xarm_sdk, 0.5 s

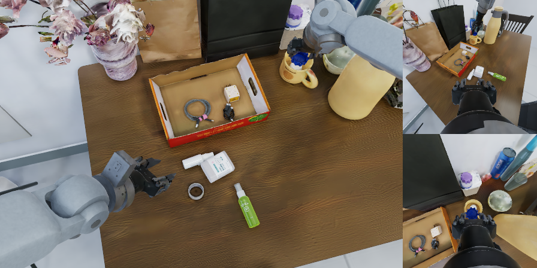R 678 -349 123, 33 -11 -94, -35 -94 -1, 52. L 408 107 191, 37 -53 -77, -82 -57 0, 49. Camera 103 96 1047, 40 -10 -91, -24 -97 0
right.set_servo_cartesian([677.5, -348.9, 123.3, -179.5, -20.2, -20.4])
right.set_gripper_position(430)
left.set_servo_cartesian([407.9, 107.2, 190.9, -179.6, -40.0, -55.5])
left.set_gripper_position(411)

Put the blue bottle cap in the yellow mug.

right.set_servo_cartesian([700.3, -365.8, 75.1, -180.0, -20.1, -20.5])
right.set_gripper_position(373)
left.set_servo_cartesian([407.8, 107.2, 190.9, -179.6, -40.0, -55.6])
left.set_gripper_position(416)
